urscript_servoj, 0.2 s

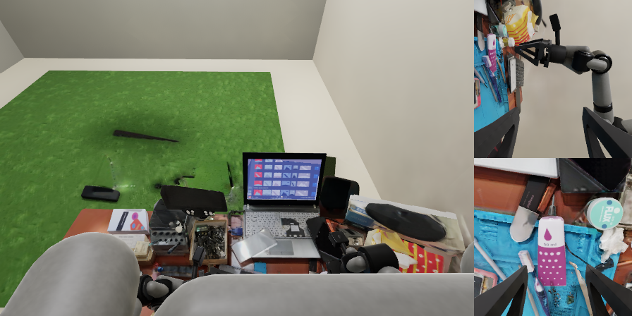R joints 33 29 0 -118 10 68 -6, 301 -250 102, 17 3 -99, 14 -99 0, 52. L joints 32 32 0 -100 41 58 -72, 257 61 197, 18 -98 0, 0 0 100, 57. Torso joints 433. Base. Camera 64 60 864, 70 0 -72, 0 -100 0
servoj([0.5679, 0.5074, 0.0066, -2.0585, 0.1669, 1.1784, -0.1045]) # right
rq_move(109) # right
servoj([0.5642, 0.5562, 0.0017, -1.7422, 0.7153, 1.0068, -1.2570]) # left
rq_move(92) # left
set_torso([0.433])
set_base([0.000, 0.000, 0.0000])

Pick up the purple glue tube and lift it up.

servoj([0.5529, 0.4805, -0.0242, -1.9319, 0.1348, 1.0806, -0.1045]) # right
rq_move(106) # right
set_base([0.000, 0.000, -0.0001])
